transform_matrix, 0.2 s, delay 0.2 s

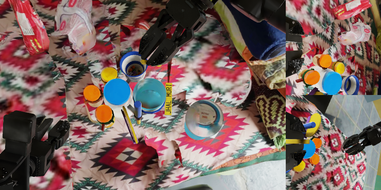R 455 -79 303, -34 72 -61, 90 44 1, 9. L 367 187 229, 67 -23 -71, -41 -91 -10, 17. Camera 158 6 865, 34 -8 -94, -23 -97 0
right matrix: -0.270 0.900 -0.343 0.455 0.543 0.437 0.717 -0.079 0.795 0.007 -0.607 0.303; gripper: 0.009
left matrix: 0.622 -0.412 0.665 0.367 -0.359 -0.906 -0.226 0.187 0.696 -0.098 -0.712 0.229; gripper: 0.017

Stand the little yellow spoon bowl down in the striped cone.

right matrix: -0.202 0.925 -0.323 0.470 0.516 0.380 0.767 -0.058 0.832 -0.012 -0.554 0.300; gripper: 0.000
left matrix: 0.623 -0.412 0.665 0.367 -0.358 -0.906 -0.225 0.187 0.695 -0.098 -0.712 0.229
